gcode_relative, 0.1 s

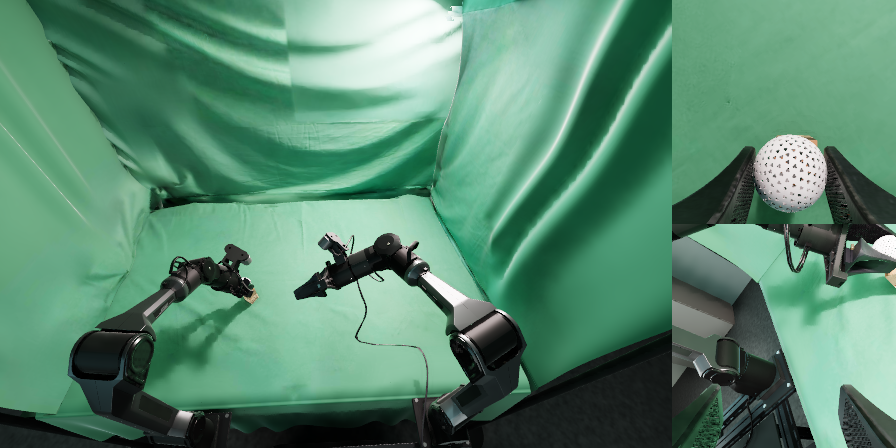R 240 22 253, -16 89 -43, 61 -26 -75, 65. L 358 218 90, 37 -26 -89, -57 -82 0, 39. Camera -109 -34 896, 65 -3 -76, -6 -100 -1

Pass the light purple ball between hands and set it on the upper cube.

T1 G91 G1 X0.0 Y0.0 Z0.0 A0.0 B0.0 C0.0 S66.0
T2 G91 G1 X0.0 Y0.0 Z0.0 A0.0 B0.0 C0.0 S34.4
